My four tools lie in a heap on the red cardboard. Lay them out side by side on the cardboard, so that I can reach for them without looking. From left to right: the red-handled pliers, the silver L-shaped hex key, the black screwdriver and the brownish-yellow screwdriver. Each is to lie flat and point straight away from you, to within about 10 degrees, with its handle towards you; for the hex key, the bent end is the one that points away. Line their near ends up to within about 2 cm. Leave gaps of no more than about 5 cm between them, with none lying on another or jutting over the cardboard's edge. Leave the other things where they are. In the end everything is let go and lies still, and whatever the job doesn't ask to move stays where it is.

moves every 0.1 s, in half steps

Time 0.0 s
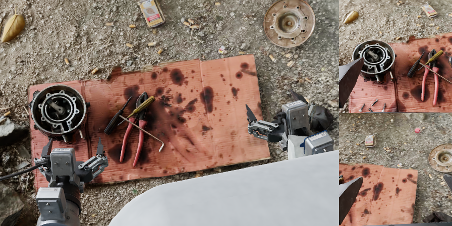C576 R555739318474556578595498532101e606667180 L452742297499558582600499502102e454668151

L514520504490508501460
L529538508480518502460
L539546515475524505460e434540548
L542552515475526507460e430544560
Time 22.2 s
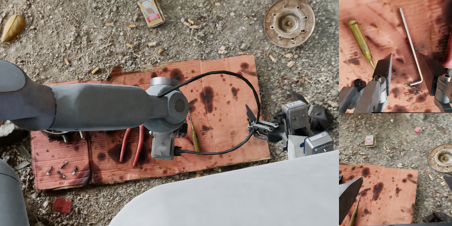C576 R555739318474556578595498532101e606667180 L501790306505600500401505511034e431655290

L427504523500522504500e461488487
L431504522500520504500
L433504518498524504500
L429504524500524504500
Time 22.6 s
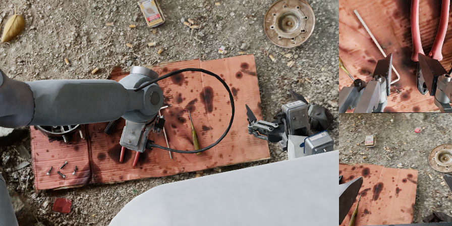C576 R555739318474556578595498532101e606667180 L489791310503600499404504526034e426652289

L427504523500524504500
L431504520500522504500
L437502519500518504500
L456502513500514502500
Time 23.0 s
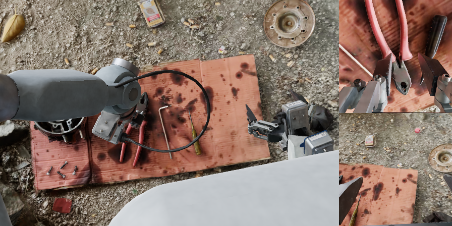C576 R555739318474556578595498532101e606667180 L476792314501600498410502543034e422647290

L464502512500512502500
L467502508500510502500
L471502509502508502500
L477502507500506502500e507482511
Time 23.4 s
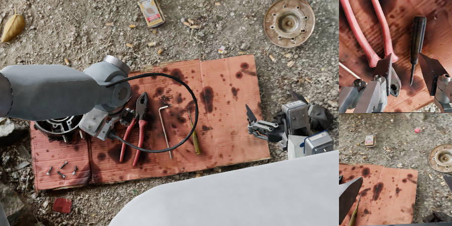C576 R555739318474556578595498532101e606667180 L470792315500600498413501549034e421645290

L481500504500506502500e510482513
L483500510
L483500506500504500500
L485502504500506500500
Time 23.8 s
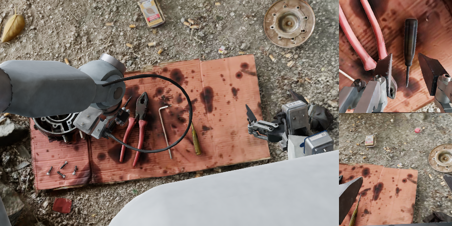C576 R555739318474556578595498532101e606667180 L467792317500600498415501552034e422643292

L483500506
L492500501e509490509
L496500500e509490509
hold
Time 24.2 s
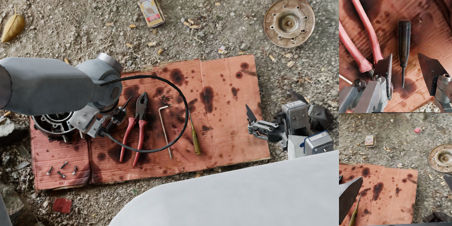C576 R555739318474556578595498532101e606667180 L465792317499600498415500553034e423641293

hold
hold
hold
L502516500
L500530500
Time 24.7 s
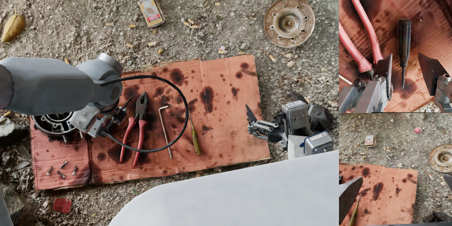C576 R555739318474556578595498532101e606667180 L466794317499600498415500553034e424642293

L498534498
L496528500500502502500
L498518502
L498516500
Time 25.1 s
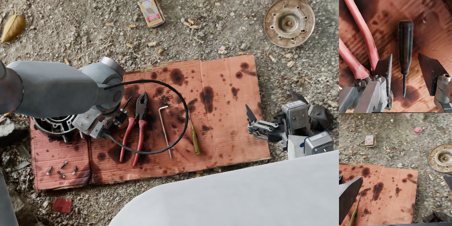C576 R555739318474556578595498532101e606667180 L466798317499600498416500554034e426646293

L496516498
L498518498
L498516498
L498516500
